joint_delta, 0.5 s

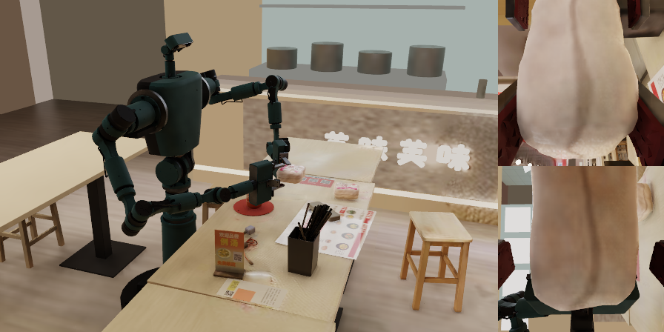R joints 133 -63 17 90 28 6 -69, 490 -68 222, 47 88 0, -1 1 -100, 72. L joints -17 90 74 -96 54 71 -90, 496 2 222, 54 -84 -1, 0 1 -100, 39. Camera 951 -1672 868, -32 88 -34, 94 35 0

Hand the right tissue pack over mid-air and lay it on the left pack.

R478582498557498531507499 L496472516500531504481461
